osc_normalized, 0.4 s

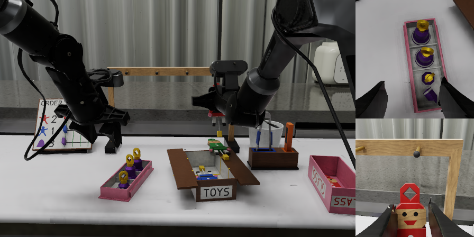R 557 -133 171, 99 17 -4, 17 -99 0, 30. L 360 109 115, 50 -18 -85, -34 -94 0, 50. Camera -271 -71 323, 97 5 -25, 5 -100 0

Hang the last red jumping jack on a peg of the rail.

[0.041, 0.004, -0.004, 0.005, -0.004, 0.009, 0.62, 0.000, 0.000, 0.000, 0.000, 0.000, 0.000, -0.01]
